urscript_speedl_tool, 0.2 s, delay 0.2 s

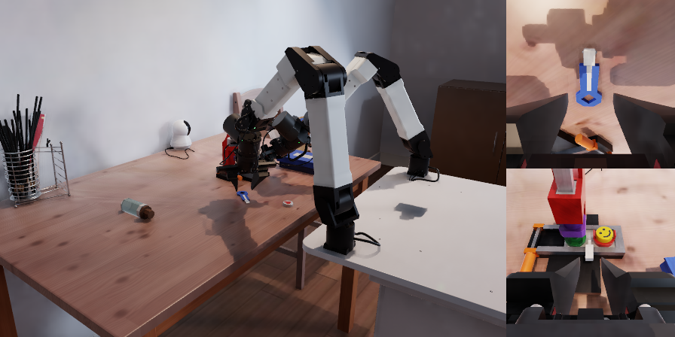R 33 442 1364, -62 57 53, 64 0 76, 26. L -22 465 1167, -9 93 36, -96 1 -27, 44. Camera 502, 0 33 94, 100 -1 0

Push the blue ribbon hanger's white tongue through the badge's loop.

speedl(in_tool([0.000, 0.000, 0.000, 0.00, 0.00, 0.00]), a=5) # right
rq_move(178) # right
speedl(in_tool([0.001, -0.001, 0.002, 0.00, 0.00, 0.00]), a=5) # left
rq_move(125) # left
